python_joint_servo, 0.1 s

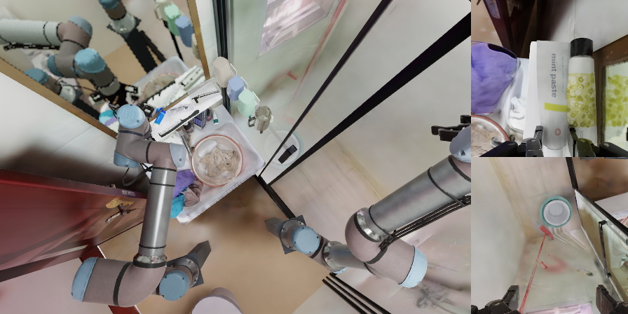R joints -140 -101 -21 -131 111 -47, 262 -674 842, 47 1 -89, -2 100 1, 88. L joints 65 -75 72 -92 -78 44, 645 217 479, 17 15 -97, 91 36 21, 31. Camera 228 -50 1459, 20 -7 -98, -31 -95 0
right.servo_j([-2.443, -1.756, -0.360, -2.293, 1.940, -0.818])
right.gripper.move(0.088)
left.servo_j([1.139, -1.313, 1.254, -1.600, -1.356, 0.775])
left.gripper.move(0.031)

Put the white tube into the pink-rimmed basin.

left.servo_j([1.136, -1.321, 1.246, -1.585, -1.356, 0.772])
left.gripper.move(0.000)
